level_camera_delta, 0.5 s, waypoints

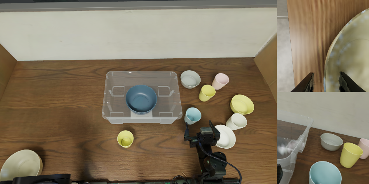R 269 701 231, -2 8 100, 97 -23 3, 93. L -516 813 -22, -36 92 18, 3 -18 98, 30. Camera 883, 1 87 49, 100 -1 0

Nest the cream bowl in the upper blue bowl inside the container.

R500500500500500500501 L500502501500499499480
